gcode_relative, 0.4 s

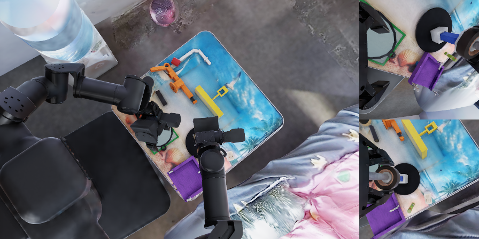R 441 -153 144, 2 1 -100, -52 -86 -2, 57. L 305 -47 60, -12 -63 -76, -79 -41 46, 105. Camera 313 -153 1497, 7 9 -99, 78 -62 0

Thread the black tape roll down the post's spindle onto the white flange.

T1 G91 G1 X0.5 Y-0.4 Z1.2 A0.1 B0.0 C-0.2 S76.0
